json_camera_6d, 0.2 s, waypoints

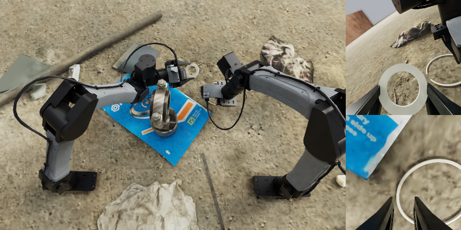R 194 -62 736, -17 27 95, -3 -96 27, 27. L 67 -175 681, 95 -23 21, 19 96 20, 55. Camera 717, -2 -30 -95
{"right": {"position": [0.194, -0.062, 0.736], "rotation": [-0.985, -0.019, -0.169, -0.027, -0.963, 0.269], "gripper": 0.027}, "left": {"position": [0.067, -0.175, 0.681], "rotation": [0.250, 0.149, -0.957, 0.190, 0.961, 0.199], "gripper": 0.055}}

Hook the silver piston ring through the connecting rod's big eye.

{"right": {"position": [0.200, -0.048, 0.752], "rotation": [-0.989, -0.035, -0.142, -0.011, -0.950, 0.312], "gripper": 0.000}, "left": {"position": [0.067, -0.175, 0.681], "rotation": [0.251, 0.145, -0.957, 0.191, 0.962, 0.196], "gripper": 0.014}}
